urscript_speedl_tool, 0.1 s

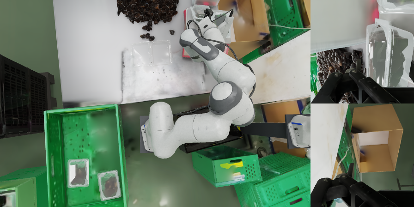R 1059 769 323, -1 89 46, -100 -1 -1, 88. L 376 955 613, 4 56 83, -2 83 -56, 70. Camera 1165, 9 99 10, 100 -9 0

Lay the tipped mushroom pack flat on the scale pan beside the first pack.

speedl(in_tool([0.000, 0.000, 0.000, 0.00, 0.00, 0.00]), a=5) # right
rq_move(0) # right
speedl(in_tool([-0.003, 0.001, -0.004, 0.00, 0.00, 0.00]), a=5) # left
rq_move(51) # left
